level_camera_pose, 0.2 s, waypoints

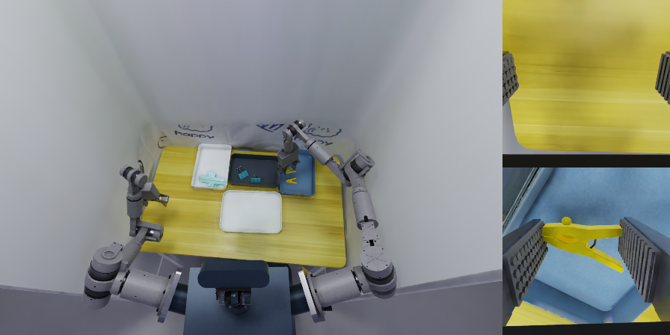R 170 1198 646, 12 99 2, 84 -12 53, 47. L -472 1172 455, 2 100 -2, 100 -2 -3, 81. Camera 1289, -2 87 48, 100 2 0
R543799412512599502584488553047 L382793364502600498600498497081

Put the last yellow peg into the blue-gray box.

R550803421514599503582486556043 L382793364502600499600498497081
